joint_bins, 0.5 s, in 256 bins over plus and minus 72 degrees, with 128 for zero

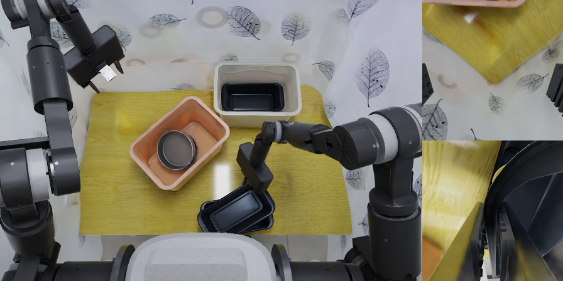R joints 39 103 100 103 17 43 67, 288 -139 150, -31 11 -95, -87 -43 23, 8. L joints -74 111 113 -81 -25 -91 -27, 525 268 443, 0 0 -100, -71 70 1, 80. Camera 73 -32 1182, 34 1 -94, 0 -100 -2

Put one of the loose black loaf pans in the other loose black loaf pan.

128 128 128 128 129 129 129 0 128 128 128 128 128 128 128 255
